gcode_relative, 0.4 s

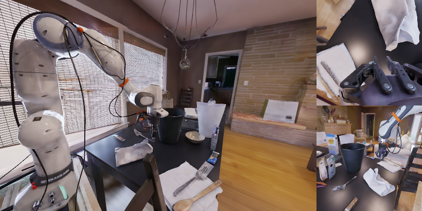R 467 -116 168, -3 2 -100, 59 81 0, 29. Camera 25 -601 544, 69 69 -23, 71 -71 1

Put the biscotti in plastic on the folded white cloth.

G91 G1 X-13.7 Y108.0 Z0.5 A0.1 B-0.1 C-11.1 S39.0
